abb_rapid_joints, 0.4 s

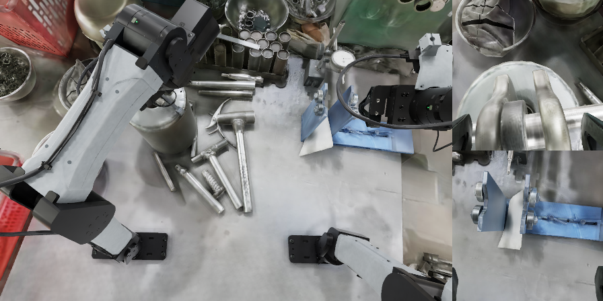R joints -12 76 97 -84 -7 -11, 274 -303 307, 46 2 -89, 1 -100 -2, 98. L joints -31 105 116 -94 -40 -78, 350 176 279, 42 50 -76, 76 -65 -1, 80. Camera 53 -2 730, 30 2 -95, 2 -100 -1
T_ROB_R: MoveAbsJ [-12.4,76.5,97.2,-83.8,-7.0,-10.9], vmax, fine, tool0;
T_ROB_R: g_MoveTo 98.2;
T_ROB_L: MoveAbsJ [-31.5,105.3,115.9,-93.5,-40.0,-78.3], vmax, fine, tool0;
T_ROB_L: g_MoveTo 80.0;

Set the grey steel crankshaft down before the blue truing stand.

T_ROB_L: MoveAbsJ [-31.3,104.9,114.3,-92.5,-40.0,-78.0], vmax, fine, tool0;
T_ROB_L: g_MoveTo 78.9;
